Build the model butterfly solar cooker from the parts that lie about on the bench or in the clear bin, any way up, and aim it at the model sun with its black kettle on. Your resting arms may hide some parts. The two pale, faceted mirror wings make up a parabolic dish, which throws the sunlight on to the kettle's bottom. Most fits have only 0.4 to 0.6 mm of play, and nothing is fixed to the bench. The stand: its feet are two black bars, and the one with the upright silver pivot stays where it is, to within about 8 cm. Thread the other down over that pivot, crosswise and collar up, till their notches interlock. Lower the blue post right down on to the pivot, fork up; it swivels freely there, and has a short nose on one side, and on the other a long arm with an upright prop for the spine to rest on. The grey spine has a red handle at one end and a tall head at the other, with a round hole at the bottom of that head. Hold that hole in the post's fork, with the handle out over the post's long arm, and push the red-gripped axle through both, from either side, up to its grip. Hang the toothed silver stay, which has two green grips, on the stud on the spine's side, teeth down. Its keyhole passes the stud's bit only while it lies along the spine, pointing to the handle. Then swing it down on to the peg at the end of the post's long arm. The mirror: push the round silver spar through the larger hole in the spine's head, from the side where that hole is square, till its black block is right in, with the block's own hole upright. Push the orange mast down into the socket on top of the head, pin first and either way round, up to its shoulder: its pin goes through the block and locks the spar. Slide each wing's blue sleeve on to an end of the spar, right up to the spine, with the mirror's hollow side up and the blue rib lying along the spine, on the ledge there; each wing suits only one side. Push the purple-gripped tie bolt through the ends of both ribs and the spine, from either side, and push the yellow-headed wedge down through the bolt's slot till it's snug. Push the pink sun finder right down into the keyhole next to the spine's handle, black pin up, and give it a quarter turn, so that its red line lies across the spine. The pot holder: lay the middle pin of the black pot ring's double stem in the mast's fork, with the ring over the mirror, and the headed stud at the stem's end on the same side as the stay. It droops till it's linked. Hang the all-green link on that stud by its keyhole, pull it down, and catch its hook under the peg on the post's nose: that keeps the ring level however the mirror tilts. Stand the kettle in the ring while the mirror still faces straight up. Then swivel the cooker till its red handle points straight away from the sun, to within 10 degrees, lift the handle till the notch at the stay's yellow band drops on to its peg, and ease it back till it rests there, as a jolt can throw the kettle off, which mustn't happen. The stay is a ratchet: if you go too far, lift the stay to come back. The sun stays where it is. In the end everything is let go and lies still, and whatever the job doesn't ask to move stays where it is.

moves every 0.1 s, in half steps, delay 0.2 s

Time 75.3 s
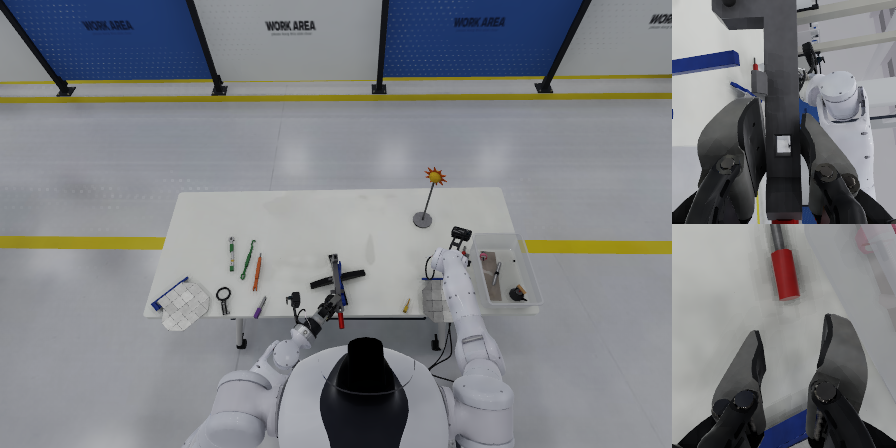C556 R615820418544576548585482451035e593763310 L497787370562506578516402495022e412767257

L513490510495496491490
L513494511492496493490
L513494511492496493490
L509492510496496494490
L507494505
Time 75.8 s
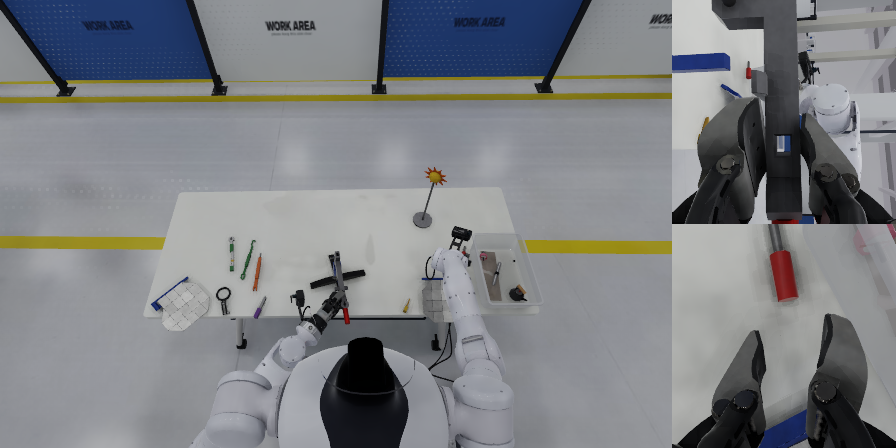C556 R615819418544576548585482451035e592763310 L500786372559508580511401502022e417770258

L504496501
hold
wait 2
R506510507
R510520513
R517528517502502501500
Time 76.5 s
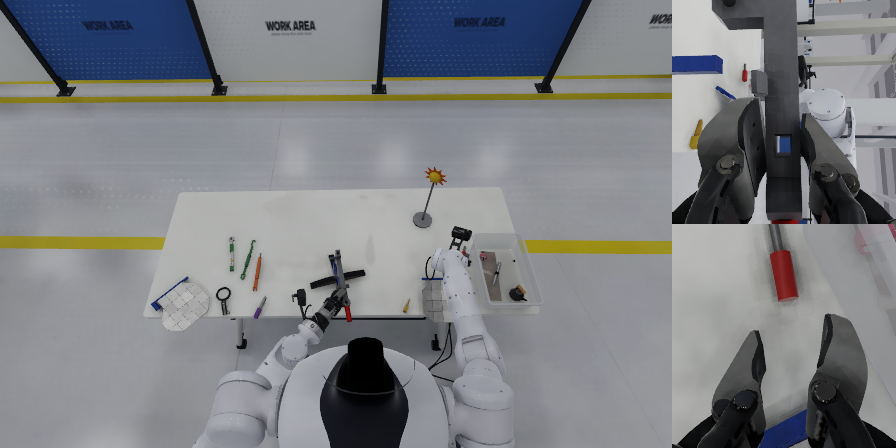C556 R615820418544576548585482451035e592763310 L501785373558508581509400504022e418770258

R520530521
R520530519
R519528518
R516520515
R511514511
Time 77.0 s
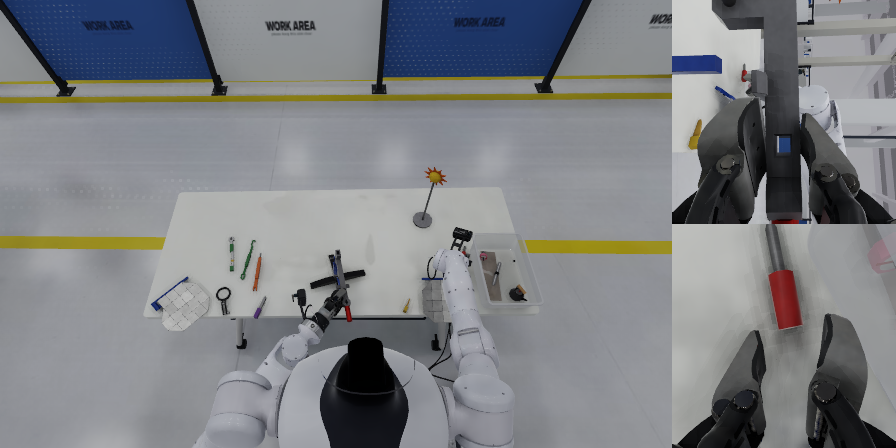C556 R619827422544575549585482451035e589761315 L501785373558508581509400504022e418770258

R508508507
R504504506
R502500505
R500496504
R501496503501500498465
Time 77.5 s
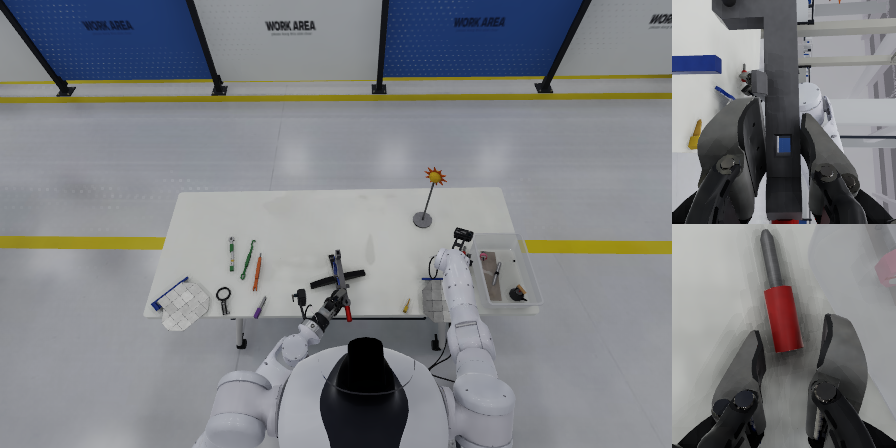C556 R621831423544576548585482451035e587758319 L501785373558508581508400504022e418770258

R501496503501500498465
R501496503500500500478
R501498503500500500483
R501498503500500500483
R500500500500500500483
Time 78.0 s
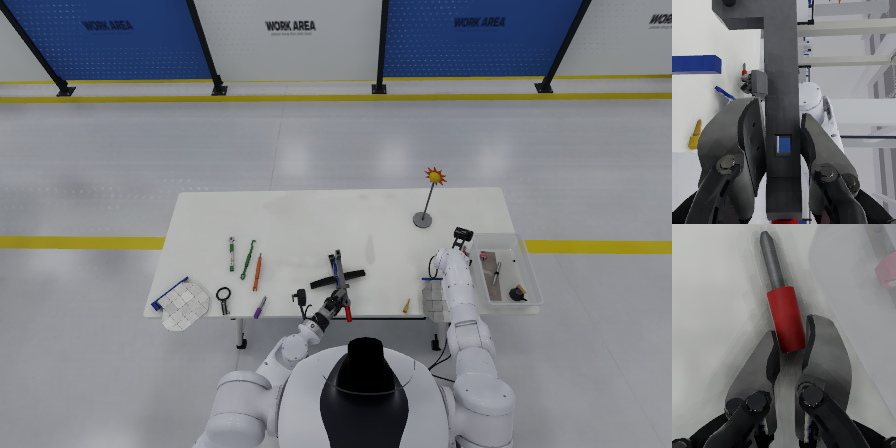C556 R621830424544576548585482451017e587758319 L501785373558508581508400504022e418770258

hold
hold
R499494497
R499490497
R501480496
R502474494
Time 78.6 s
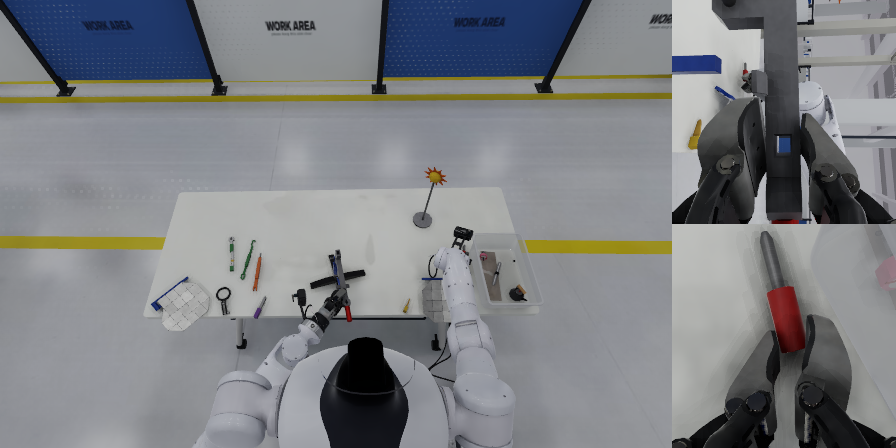C556 R620829424544576549585482451017e587758319 L501785373558508581508400504022e418770258

R501470496
R501472496
R501478496
R503484497
R503492499
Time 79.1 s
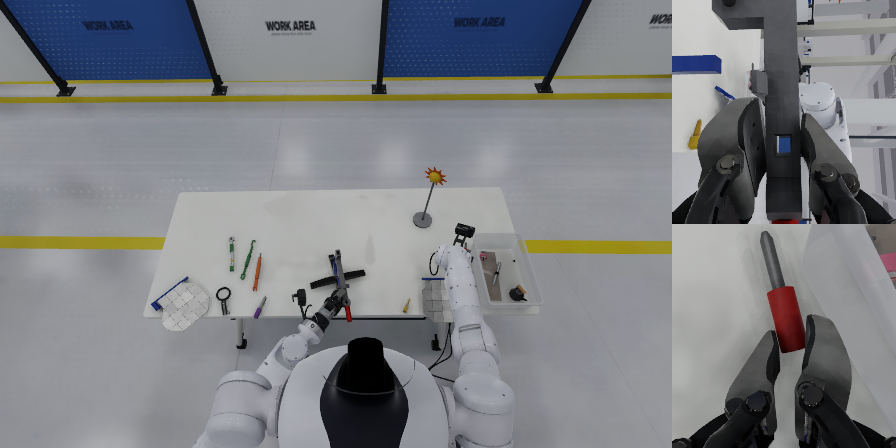C556 R620823423544576549585482451017e590759317 L501785373558508581508400504022e418770258

R503498497
R503502497
R503500497
R503502497
R503502497
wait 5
R486496499503492497490
R469490496508484497490
R447486494510474496490
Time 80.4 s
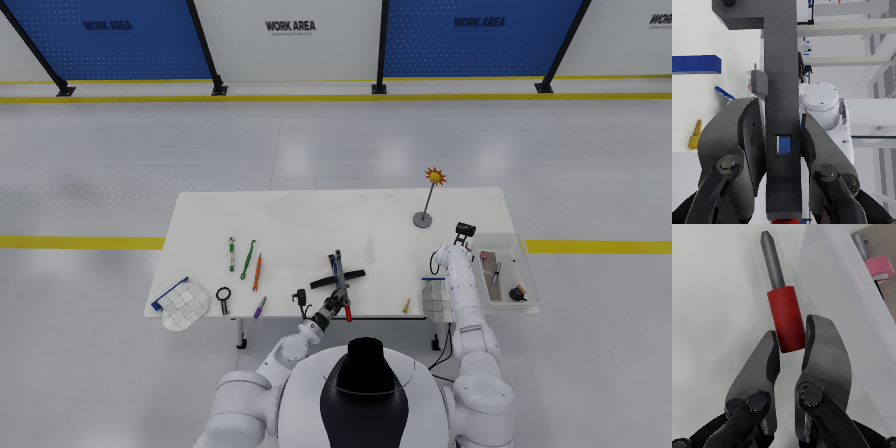C556 R620821423544575549585482451017e591760315 L501785373558508581508400504022e418770258

R436482494513468494490
R428480493513464494490
R426480492514462493490
R424478491516462493490
R424480491515462495490
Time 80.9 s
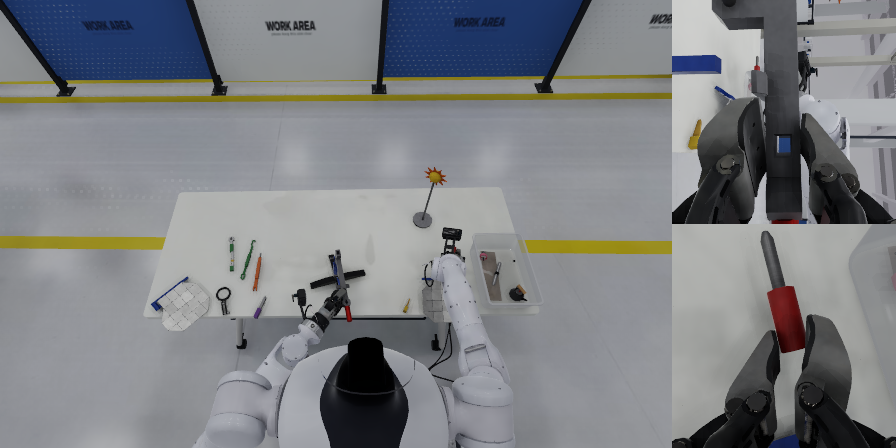C556 R607817422533567566594481472017e595766303 L501785373558508581508400504022e418770258

R425480489513462494490
R425478489513464494490
R425478489515464495490
R425480489516462493490
R425482488514462493490
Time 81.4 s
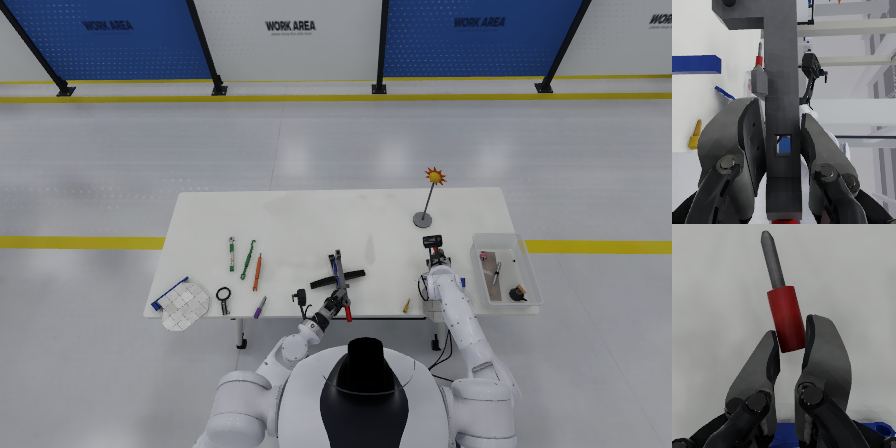C556 R588812419512556582597477501017e600769293 L501785373558508581508400504022e418770258

R425480489514462493490
R426478490514464493490
R427478488513464494490
R425478488513462494490
R426478490514464493490
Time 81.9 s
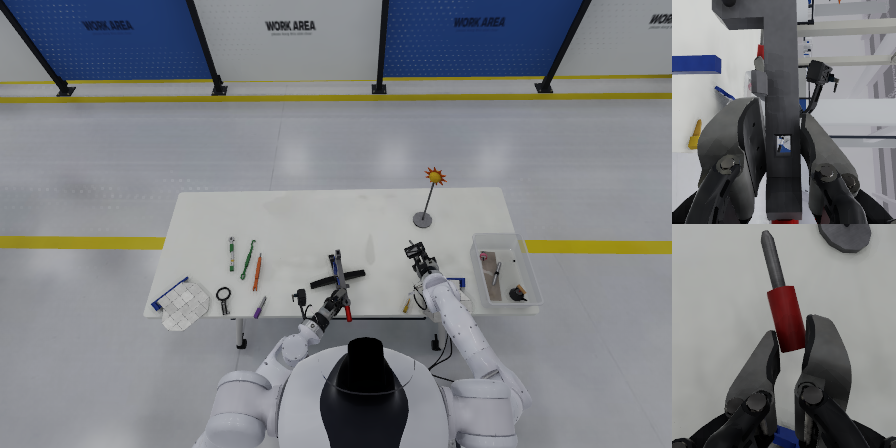C556 R570807417487545588590469529017e605768288 L501785373558508581508400504022e418770258

R426478490516464493490
R426474492516462493490
R430476492514464493490
R429476493514464493490e498496516
R429478493514464493490
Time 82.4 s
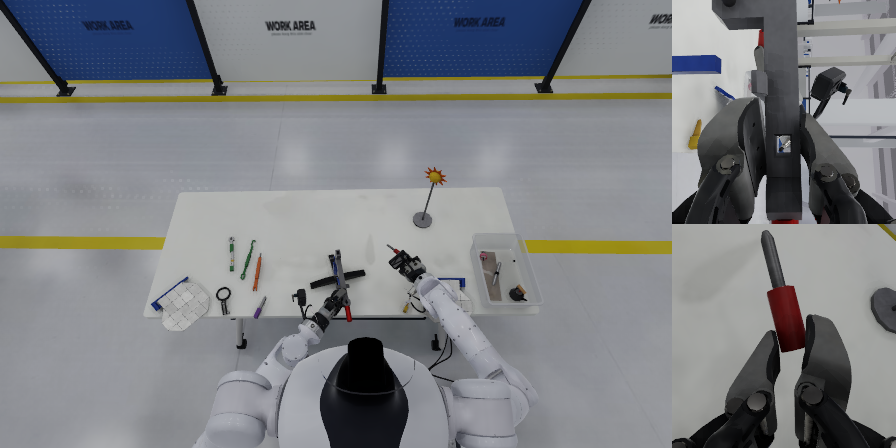C556 R552802414460536585574458553017e608765289 L501785373558508581508400504022e418770258

R429476493515464495490
R430476492515464495490
R430478492513464494490
R434478493513466494490
R443480497513472494490
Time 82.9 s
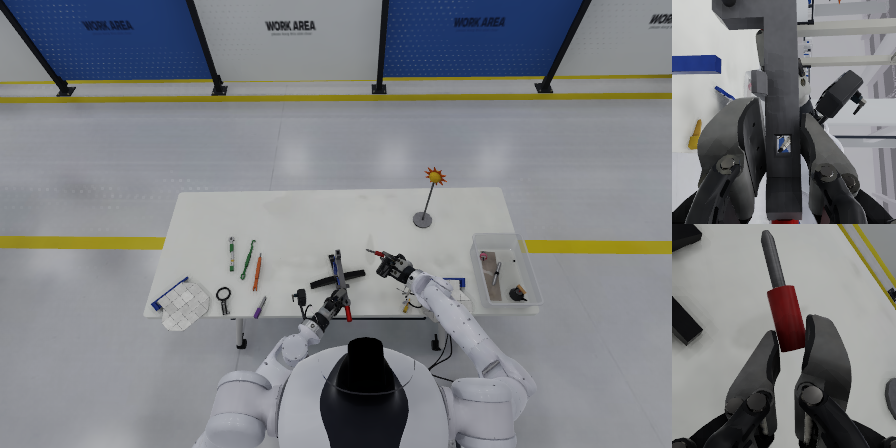C556 R534797411436529571551446567017e607764295 L501785373558508581508400504022e418770258

R456484498509478495490
R462486498506482496490
R468486498507484498490
R473490498505486498490
R481492499503490497490
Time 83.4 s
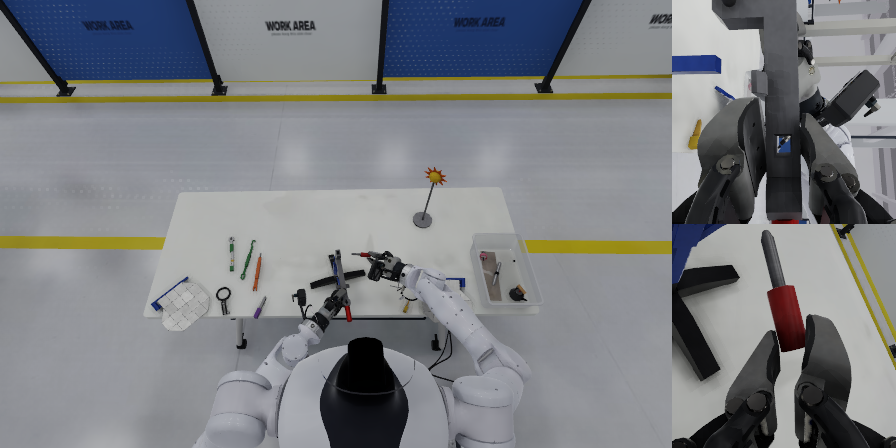C556 R522793409423527558533438572017e605761302 L501785373558508581508400504022e418770258

R483490500504492500490
R487492501502494501490
R487494501503494499490
R485492500503492499490
R483492500503492499490
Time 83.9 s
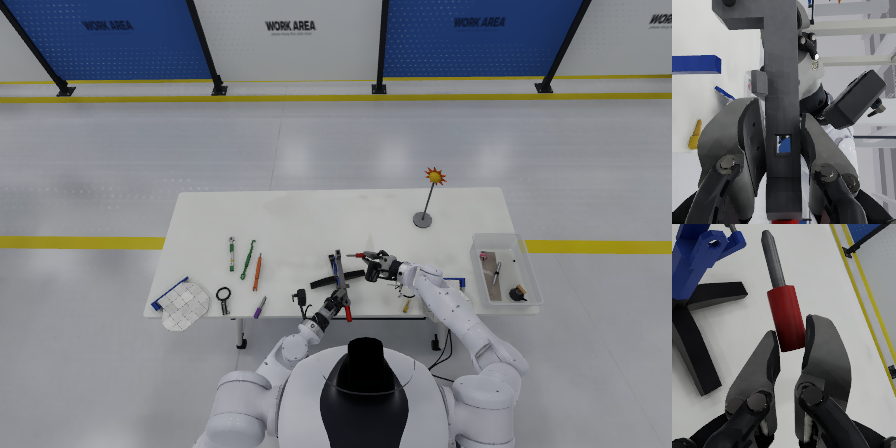C556 R518792408419526553527436572017e604761305 L501785373558508581508400504022e418770258

R489494500
R494494500
R496496500
R496496500
R497496501
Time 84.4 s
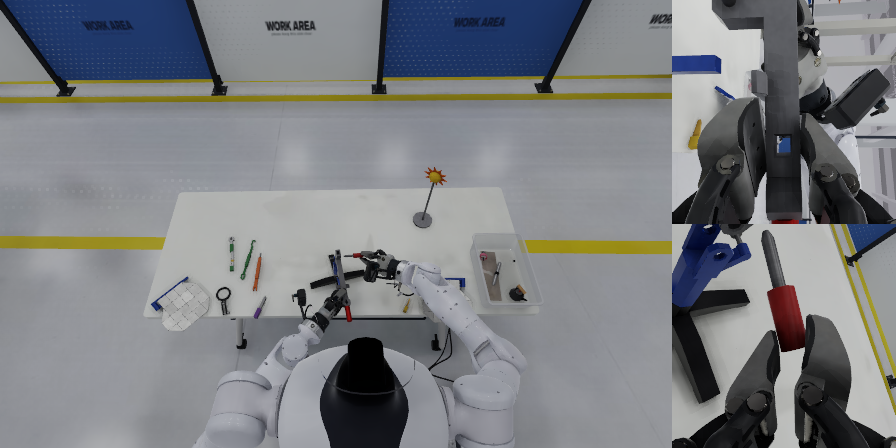C556 R516791408418526550523435572017e603760306 L501785373558508581508400504022e418770258

R497496501
R497496501
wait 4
L500504500501498498490
L502508501503496499490
L501516498
L501520498
L500520500
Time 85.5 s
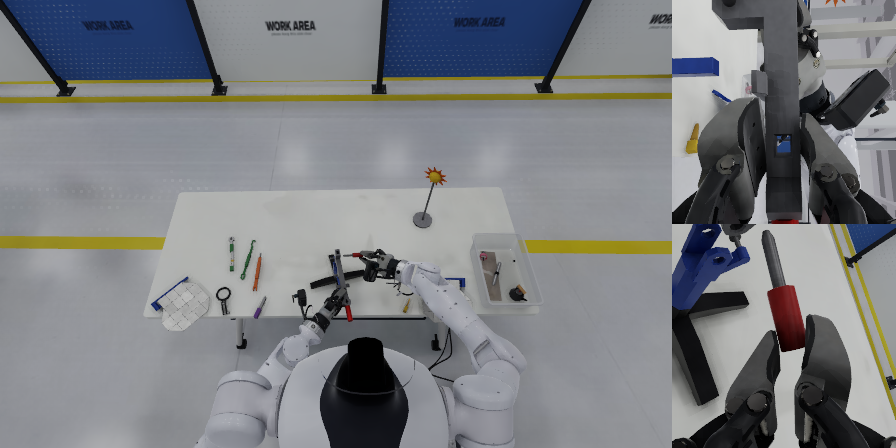C556 R515791408418526550523435572017e603760307 L502785374557506582507400502022e419771258

L500518500
L500516500
L500516500
L500516500
L499514502
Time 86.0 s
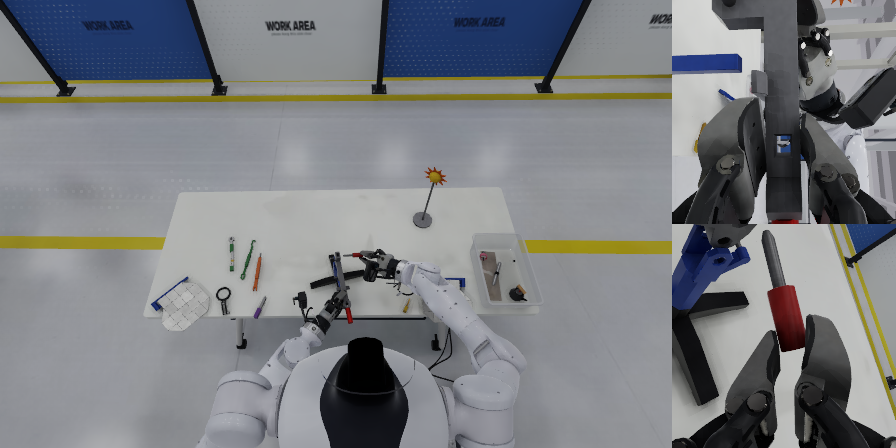C556 R515791408418526550523435572017e603760307 L502789373557506582507400502022e420771258

L499512502
L500510500
L502506501
L502506501
L500504500
